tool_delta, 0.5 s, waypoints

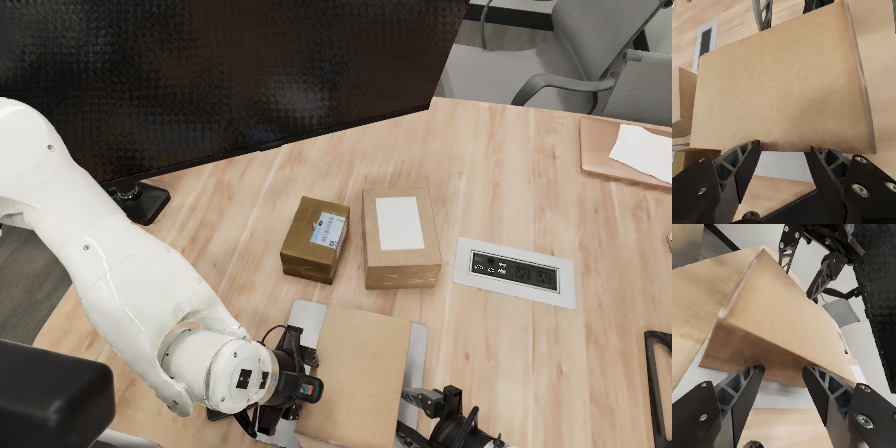R 104 746 190, -62 53 58, 12 -67 73, 44. L -42 729 225, 41 89 19, -26 31 -91, 45. Camera 839, 0 81 59, 100 0 0

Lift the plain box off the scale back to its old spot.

R522521489499502499499 L517490475501503501501
